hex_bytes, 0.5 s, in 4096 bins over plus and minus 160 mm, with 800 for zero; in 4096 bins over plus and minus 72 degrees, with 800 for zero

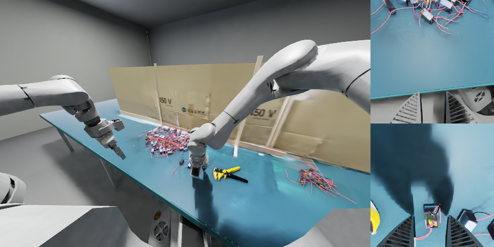R 84 543 461, 11 91 40, -96 0 27, 50. L -371 431 453, 12 98 18, 81 0 -58, 37. Base. Camera 573, 0 45 89, 100 0 0

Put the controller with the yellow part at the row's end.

7577173C280D9007F491F800800800800800800B06800800800
